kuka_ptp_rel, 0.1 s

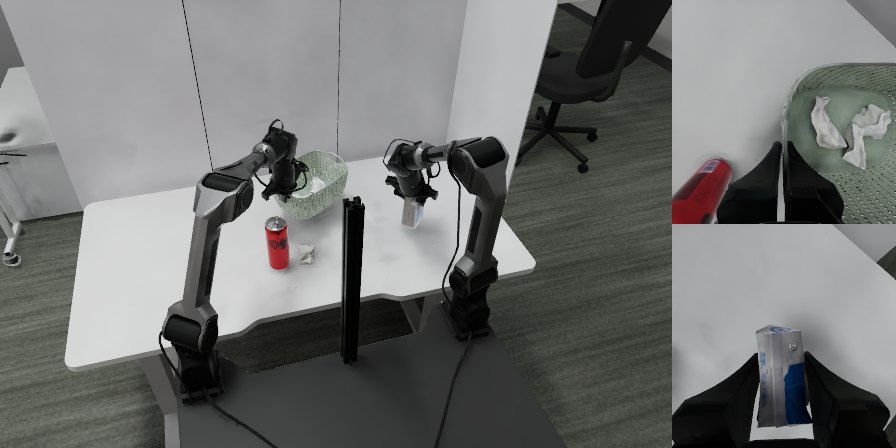R joints 18 96 -54 -38 48 87, 339 -302 115, 32 -36 -87, -71 -71 3, 40. L joints -34 124 -109 10 66 -72, 422 45 123, 26 -1 -97, 55 -82 15, 3. Camera -672 180 1013, 72 -18 -67, -25 -97 0

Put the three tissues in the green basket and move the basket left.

R: PTP_REL {A1 -0.09, A2 0.07, A3 -0.14, A4 0.01, A5 -0.03, A6 -0.10}
R: GRIP(33.3)
L: PTP_REL {A1 -0.05, A2 0.06, A3 -0.10, A4 0.14, A5 0.22, A6 -0.07}
L: GRIP(0.0)
